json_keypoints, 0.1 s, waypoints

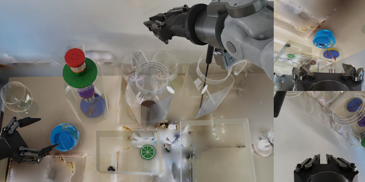R 572 -74 322, 55 50 -67, -66 75 1, 19. L 366 194 127, 48 -62 -63, 79 61 1, 88. Camera 115 -36 962, 40 -1 -92, -2 -100 0
{"right": {"points": [505.5, -134.4, 401.9, 584.8, -89.0, 321.6, 558.8, -59.8, 322.1]}, "left": {"points": [308.4, 267.8, 201.7, 408.7, 226.7, 126.9, 322.7, 160.8, 126.3]}}

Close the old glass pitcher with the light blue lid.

{"right": {"points": [508.3, -137.8, 403.9, 588.4, -94.7, 323.2, 562.7, -64.7, 323.3]}, "left": {"points": [312.9, 261.7, 161.8, 402.4, 229.2, 70.6, 313.2, 166.6, 70.6]}}
